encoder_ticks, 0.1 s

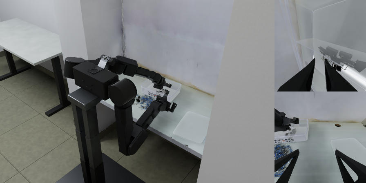R joints 1 5 -2 -113 -5 0 43, 443 -231 120, 93 0 -36, 0 -100 1, 99. L joints 72 6 -107 32 40 -14 -45, 664 -10 49, 61 9 -78, -78 -12 -62, 26. Camera -818 -1002 1214, 63 53 -56, 65 -76 0
2065,2108,2027,758,1990,2045,2538,99,2871,2116,830,2409,2508,1890,1539,26

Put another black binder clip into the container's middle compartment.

2065,2108,2027,758,1990,2045,2538,99,2902,2064,847,2546,2522,1920,1464,28
